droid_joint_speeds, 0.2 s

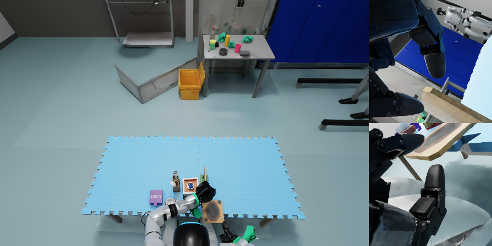R joints 24 -25 -8 15 98 53 -28, 167 -184 17, 88 48 2, 2 1 -100, 28, tips -3 64 134, -3 100 132, -43 38 56. L joints -53 17 -75 16 90 11 4, 338 -87 133, 87 -4 -49, 6 100 2, 33, tips 10 -66 133, 8 -103 134, -38 -38 67. Camera -45 6 1182, 64 2 -77, -1 -100 -3

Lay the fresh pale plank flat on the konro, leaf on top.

[-0.01, -0.01, 0.01, 0.00, 0.02, -0.01, -0.01, 0.67, 0.000, 0.000, 0.000, 0.000, 0.000, 0.000, 0.000, 0.000, 0.000, -0.01, 0.00, -0.02, 0.00, -0.01, 0.01, 0.00, 0.70, 0.000, 0.000, 0.000, 0.000, 0.000, 0.000, 0.000, 0.000, 0.000]
